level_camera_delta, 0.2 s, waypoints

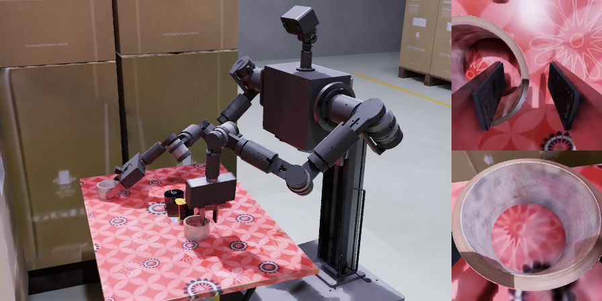R -440 823 1820, -76 64 -9, -12 0 99, 86. L -57 801 1531, -8 98 18, 91 0 41, 37. Base. Camera 847, 0 34 94, 100 0 0

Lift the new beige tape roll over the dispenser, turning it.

R503501499500500500500 L500506500500500500463 B500500500
